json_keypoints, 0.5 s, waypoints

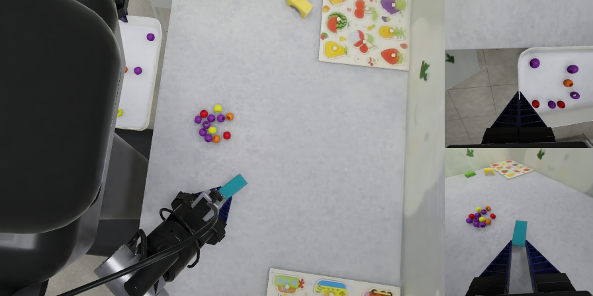R 227 -26 55, 47 67 -58, 81 -58 0, 30. L -50 358 48, 9 -12 -99, 0 -99 12, 2. Camera 230 -78 923, -2 17 -98, 99 12 0
{"right": {"points": [169.8, -106.0, 123.9, 206.3, -11.5, 54.8, 247.1, -40.7, 54.7]}, "left": {"points": [-60.8, 373.3, 166.4, -50.4, 347.4, 49.1, -50.5, 369.5, 46.4]}}

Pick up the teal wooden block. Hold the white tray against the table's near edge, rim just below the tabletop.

{"right": {"points": [171.0, -66.1, 115.0, 209.8, 24.6, 46.0, 227.3, 14.9, 46.0]}, "left": {"points": [-67.7, 370.0, 119.1, -57.5, 345.1, 1.7, -57.6, 365.0, -0.8]}}
